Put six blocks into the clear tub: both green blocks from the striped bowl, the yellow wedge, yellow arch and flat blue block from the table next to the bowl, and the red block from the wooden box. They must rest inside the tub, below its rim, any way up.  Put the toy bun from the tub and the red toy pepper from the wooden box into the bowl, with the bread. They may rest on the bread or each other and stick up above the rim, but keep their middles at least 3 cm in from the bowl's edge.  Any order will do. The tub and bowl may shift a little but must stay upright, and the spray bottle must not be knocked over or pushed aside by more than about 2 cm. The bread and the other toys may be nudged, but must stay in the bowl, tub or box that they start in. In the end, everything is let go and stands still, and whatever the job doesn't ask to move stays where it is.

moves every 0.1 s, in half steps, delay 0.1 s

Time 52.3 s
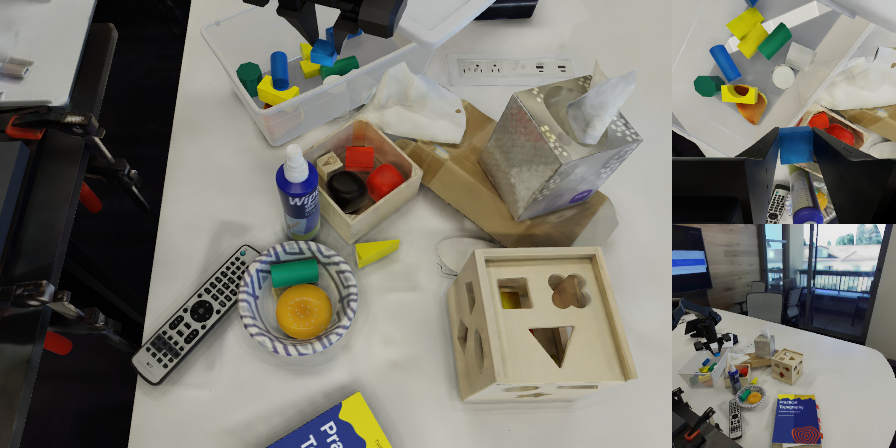C563 R496611370505600505594497465026

hold
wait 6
R499506507
R496526524503500497500
R490550543506502494500
R480570558507504490500
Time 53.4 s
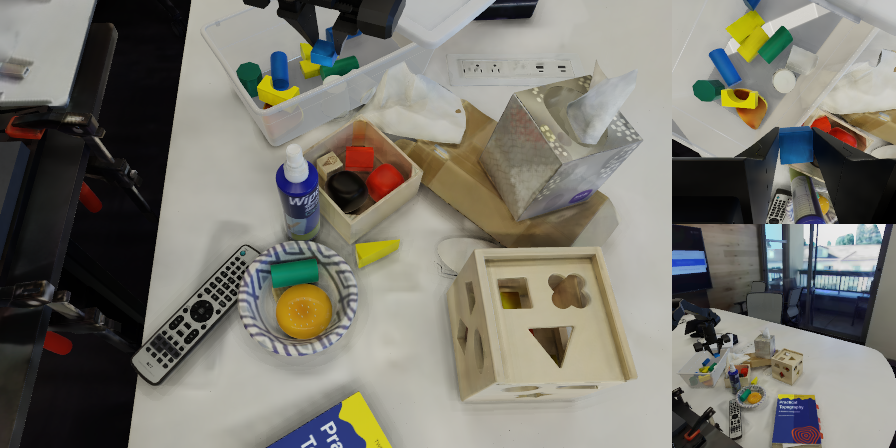C563 R496614372506600506593496464026

R472580567508504489500
R466580564510504490500
R466570556510504493500
R468556542508504494500
R479534524506502497500
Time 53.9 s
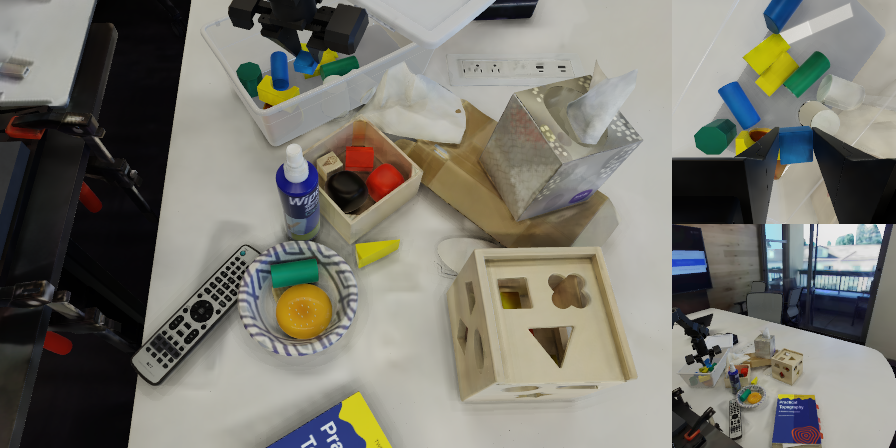C563 R488632387515598512592491461026

R492514511
hold
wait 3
R501504501500486497506
R506506506500472497500
R506508506500462497500
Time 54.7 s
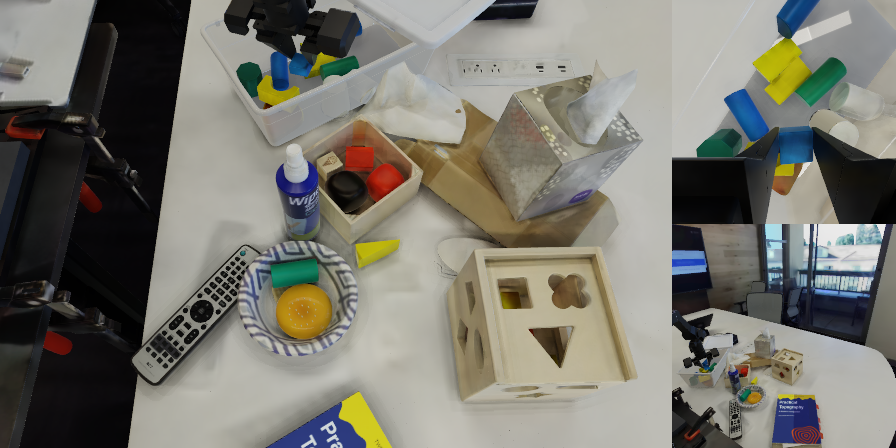C563 R487636390516598515593490465026

R507508507503462497500
R503518506501472499500
R503526506500482500500
R501526504500490500500
R503524503
